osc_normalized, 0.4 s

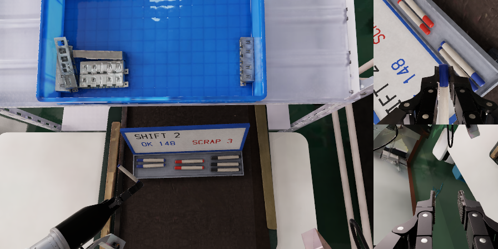R 251 -59 383, -17 94 -29, 46 -18 -87, 23. L 419 203 153, 51 -55 -66, -32 59 -74, 10. Camera 452 25 871, 22 6 -97, 5 -100 -5

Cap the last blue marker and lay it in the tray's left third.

[0.004, 0.000, 0.001, 0.001, -0.002, 0.000, 0.50, 0.055, 0.051, -0.096, 0.332, -0.086, -0.314, 1.00]
